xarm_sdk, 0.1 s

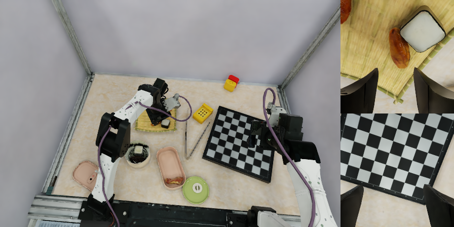R 286 -308 204, 64 1 -77, 1 -100 -1, 86. L 431 145 55, 14 -18 -97, -89 -46 -4, 52. Camera -81 45 943, 53 2 -85, 8 -100 2
right.set_servo_cartesian([286.5, -307.7, 203.9, -179.6, -40.0, 0.6])
right.set_gripper_position(850)
left.set_servo_cartesian([431.0, 145.1, 55.0, -177.8, -12.9, -62.9])
left.set_gripper_position(507)

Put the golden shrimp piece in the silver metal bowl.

right.set_servo_cartesian([286.6, -307.6, 204.1, -179.6, -40.0, 0.6])
left.set_servo_cartesian([430.3, 140.6, 25.4, -180.4, -13.8, -64.2])
left.set_gripper_position(508)
